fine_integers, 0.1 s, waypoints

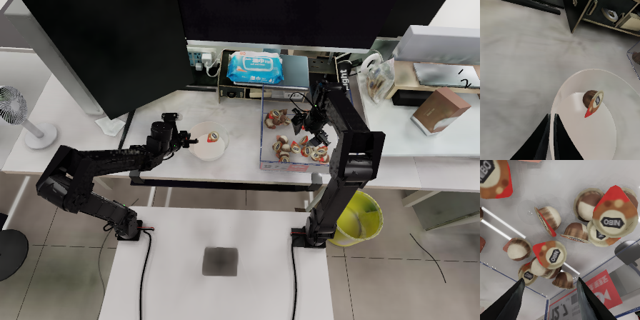R 327 -273 93, -1 12 -99, -78 -63 -7, 53. L 346 149 57, 73 -35 -59, -18 -93 32, 5. Camera -177 -49 890, 46 0 -89, 4 -100 2
32721,-27269,9294,-27449,13050,906,5350,34618,14917,5726,25095,-395,11566,464

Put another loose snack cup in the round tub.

32672,-27182,8813,-27336,13196,1196,5376,34637,14892,5744,25158,-423,11570,0
